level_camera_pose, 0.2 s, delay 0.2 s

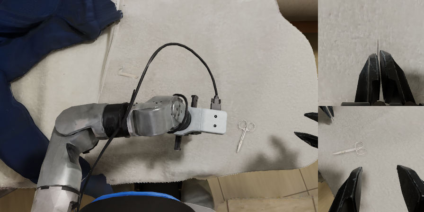R 304 559 105, -59 67 45, 58 -3 82, 39. L 93 649 111, 46 88 -6, -13 0 -99, 1. Camera 710, 0 97 25, 100 0 0
R576640276441567545558497582039 L523662278546588494487500401001

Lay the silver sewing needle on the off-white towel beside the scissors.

R576640276441567545557496582040 L525666276549587494486500401000
